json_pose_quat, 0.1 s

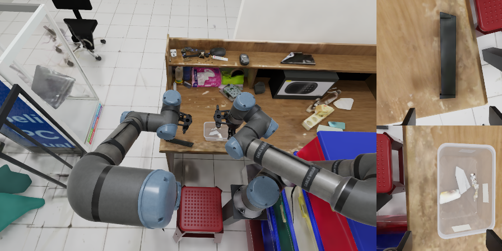R 326 -174 135, 14 0 -99, 99 0 14, 88. L 329 131 101, 4 8 -100, -97 23 -2, 87. Camera -191 44 1034, 52 -1 -86, 2 -100 2
{"right": {"position": [0.326, -0.174, 0.135], "rotation": [0.047, 0.705, 0.706, 0.049], "gripper": 0.088}, "left": {"position": [0.329, 0.131, 0.101], "rotation": [0.040, -0.622, 0.782, 0.018], "gripper": 0.087}}

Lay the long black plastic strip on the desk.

{"right": {"position": [0.327, -0.174, 0.136], "rotation": [0.048, 0.705, 0.706, 0.049], "gripper": 0.087}, "left": {"position": [0.329, 0.131, 0.103], "rotation": [0.042, -0.622, 0.782, 0.017]}}
